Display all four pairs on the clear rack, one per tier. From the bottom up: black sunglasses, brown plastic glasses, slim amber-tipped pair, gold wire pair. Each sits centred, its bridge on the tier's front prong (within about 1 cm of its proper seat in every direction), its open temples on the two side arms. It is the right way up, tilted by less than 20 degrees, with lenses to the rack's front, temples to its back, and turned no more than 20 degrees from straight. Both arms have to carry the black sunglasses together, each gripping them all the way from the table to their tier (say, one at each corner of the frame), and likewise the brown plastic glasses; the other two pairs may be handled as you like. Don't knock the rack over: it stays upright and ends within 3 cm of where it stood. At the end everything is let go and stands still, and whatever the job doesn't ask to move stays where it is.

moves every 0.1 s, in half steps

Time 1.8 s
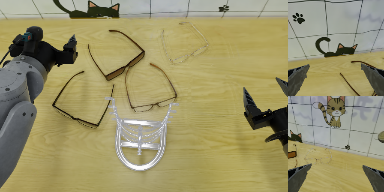C571 R569665316473529592596499529082e588626182 L446659345510554584599501488083e407647224

R480504501495494498489 L498506496498508501488
R463508502492486497489 L498512492498518501488
R442508508488478495480 L490520489496526502480e421434494
R430512512485474492486 L489528487493530504486e415420499
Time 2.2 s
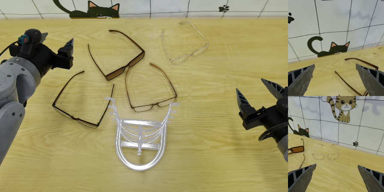C571 R561668316465537586593499538063e592625186 L448661344524554581596499473062e399641223

R450502511493482495492 L485522492495520507493
R452502517493482495488 L491524495496520506488
R440512523489478492489 L500528496495528504489
R451506522492482493493 L492526497495520504493
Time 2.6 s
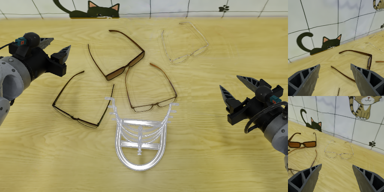C571 R550669319456544578586498550049e598626195 L447665342536557574590500456048e390631225

R452506526492484493489 L494522501496518506489
R444512532488480490489 L502528499496526506490
R452504530494482492494 L495522503498522505494
R452502530496482491490 L491522500495522504490
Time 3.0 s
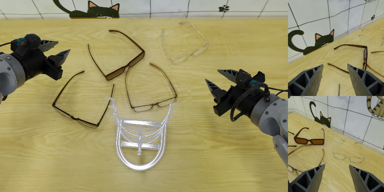C571 R541672324450552569580497560037e602628208 L448670342546560566581501442036e387625228

R442512531490478489491 L496524495495528504491
R454504529494482492495 L492518497498520505495
R455498531496484491500 L490518494498520505500
R443508528491480487500 L491520487498528505500
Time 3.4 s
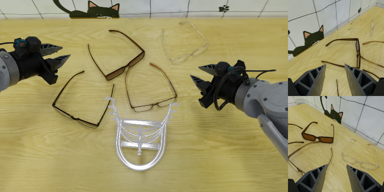C571 R530675328445561557570497571030e602632222 L448674340556562555569502428030e385622232

R449500527496482491500 L488516493498520505500
R449496527498482492500 L486512489497520504500
R440506523494478487500 L489514481497528504500
R448500521496482491500 L483514488498520505500
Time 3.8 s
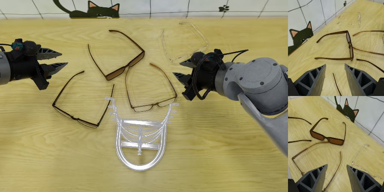C571 R519677331443568546560496580030e599635236 L446677336563565544556502417030e384620235

R446496522496484491500 L485512487498520505500
R436506516494480487500 L485514478497528504500
R444498514496482493500 L485510487497520504500
R444496512496482491500 L486510489497520504500
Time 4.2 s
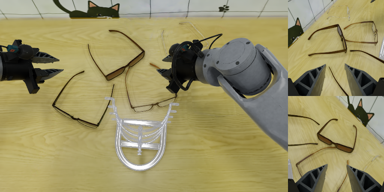C571 R509678333443574535549496587030e593636249 L444679332567567531541502409030e384619238

R436504509493478486500 L489512478499530503500
R442498508496482491500 L488510486499520503500
R444494509497482490500e472480565 L489510487497520504500
R436502502496478487500e465474573 L490514480497528504500
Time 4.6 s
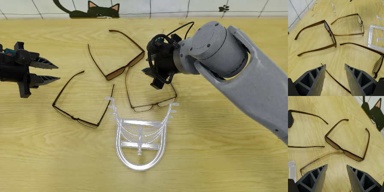C571 R497679334445580524536497593030e587634262 L442681328570569517523501403030e386620242

R443496501497482490500 L490510489499520503500
R443496501497482490500 L492510488499520503500
R436500496496478487500 L491514482500528504500
R442498495497482488500 L492512488499522503500
